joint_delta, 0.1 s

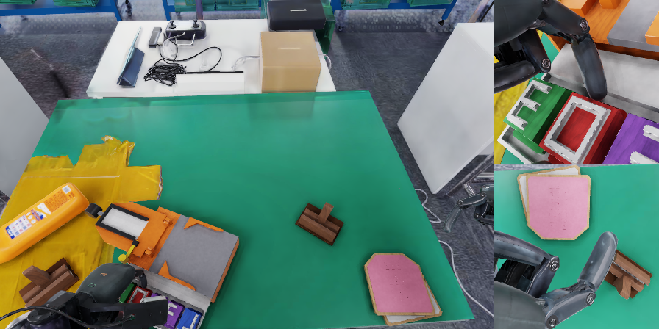R joints -26 -79 18 -104 -46 57 14, 291 -343 354, -47 53 -70, 88 31 -35, 62, tips 90 120 71, 58 148 148, 33 95 74, 11 104 76, -11 113 68. L joints -8 36 -43 -101 -33 -18 26, 293 216 43, -7 -19 -98, -92 39 -1, 47, tips 52 -122 99, 2 -144 152, -10 -96 73, -31 -98 75, -50 -97 68. Camera 153 -23 734, 59 -2 -81, -2 -100 1

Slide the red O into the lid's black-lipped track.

R500500500500500500500499t500500500i500500500r500500500 L499499501499500500500501t500500500i500500500
